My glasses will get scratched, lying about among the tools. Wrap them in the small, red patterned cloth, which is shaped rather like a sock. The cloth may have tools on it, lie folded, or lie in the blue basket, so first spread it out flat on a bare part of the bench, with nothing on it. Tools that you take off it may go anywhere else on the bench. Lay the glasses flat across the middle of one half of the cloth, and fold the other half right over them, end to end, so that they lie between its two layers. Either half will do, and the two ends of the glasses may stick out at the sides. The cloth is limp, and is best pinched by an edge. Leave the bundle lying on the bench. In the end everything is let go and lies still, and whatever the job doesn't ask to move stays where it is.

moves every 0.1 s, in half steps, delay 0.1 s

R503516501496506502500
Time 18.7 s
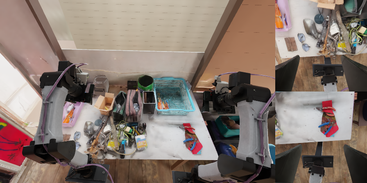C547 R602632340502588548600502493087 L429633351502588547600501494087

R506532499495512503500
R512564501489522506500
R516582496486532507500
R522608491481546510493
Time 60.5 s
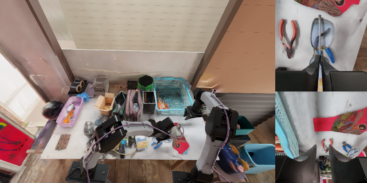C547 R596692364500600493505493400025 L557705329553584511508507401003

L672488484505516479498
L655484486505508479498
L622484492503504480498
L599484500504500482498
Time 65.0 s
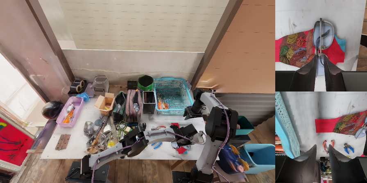C547 R596697366501600497504497400025 L588708326563577509503509400016

R441586500515500503500 L371380500495508464516
R440576498516500505500 L344410505489510467512
R455562501512502505500 L333444500485514472517
R468554499506502506500 L332460489484518474511
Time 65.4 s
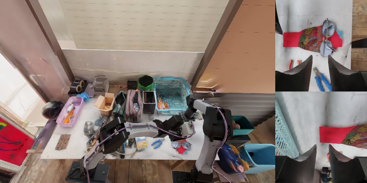C547 R588713368501600506506506400025 L567686329580560508505508400037

R479544502 L345460480486520473515
R482548496 L358454475488520473510
R483536489 L382460474489520474511
R483522489 L399472472489520479507
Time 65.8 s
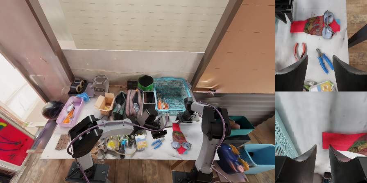C547 R588718369500600508504508400025 L544676330589546503502503400054

R484512491 L424488472490518485506
R485510492 L442498472492516489500
R485510492 L464506474494514494500
R487508493 L475514475495512498500
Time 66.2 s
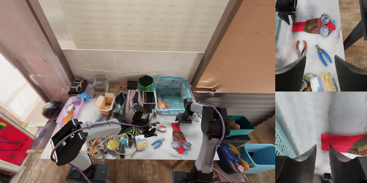C547 R587719369500600508505508400025 L535671329593538499498500400059

R493506495 L484518479496510500500
R496504497 L483522482496508502500
L483522484496506502500
L484522486497504504500
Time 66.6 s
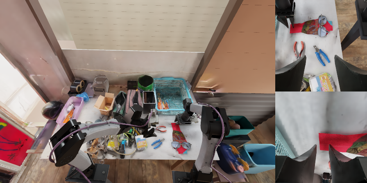C547 R586719368499600507505507400025 L535671328593537496496499400059

L487516489
L494504494
L496502497
hold
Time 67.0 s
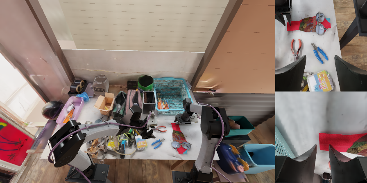C547 R585719368499600507505507400025 L534673327592538494494499400059

L497504499
hold
hold
hold
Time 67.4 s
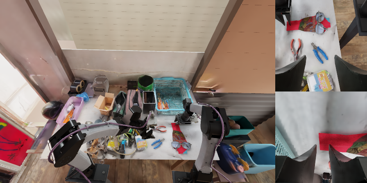C547 R585719368499600507505507400025 L533673327592538494494499400059

hold
R500500500501500497474
R500500500501500497474
R502500499499500498490
R504498498499502498492
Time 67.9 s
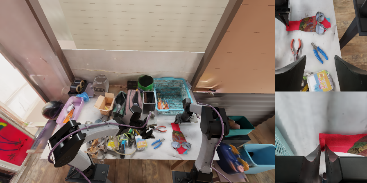C547 R585720368499600507505507400008 L533673327592538494494499400059

R504498500499502498492
R504498500499502498492
R504498500
R504498500
R503498501
hold
R504498503
hold
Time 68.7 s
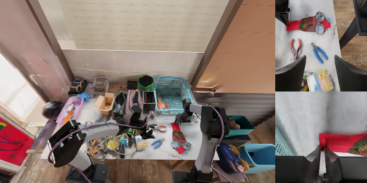C547 R585720369500600507504507400008 L533673327592538494494499400059

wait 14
R498490505504498500492
R500480509507500501492
R501458511513500500492
R500436513518500500492
R498410496523498501492
R498396474524498503492
R498398445530498505492
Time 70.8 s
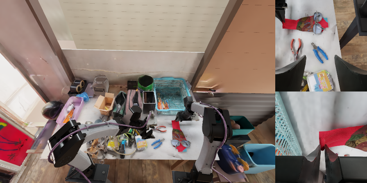C547 R586709370500598518505517402008 L533673327592538494494499400059

R499408433535498506492
R498422420534498505493
R496432416531496506493
R495452405521496505493
